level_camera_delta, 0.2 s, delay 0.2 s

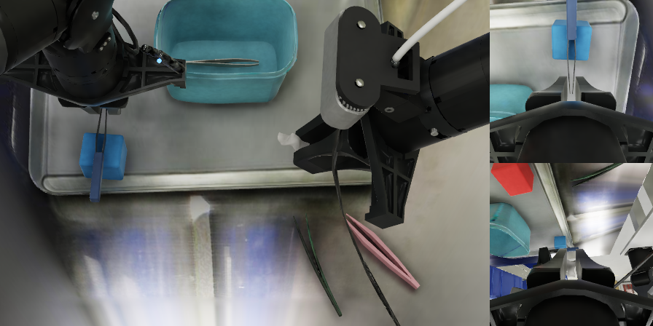R 71 571 258, -65 76 1, -9 -6 -99, 11. L -118 667 351, 0 99 14, -100 0 2, 9. Camera 713, 2 92 39, 100 -3 0

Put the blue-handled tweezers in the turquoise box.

R500500500500500500493 L508470495499500492491
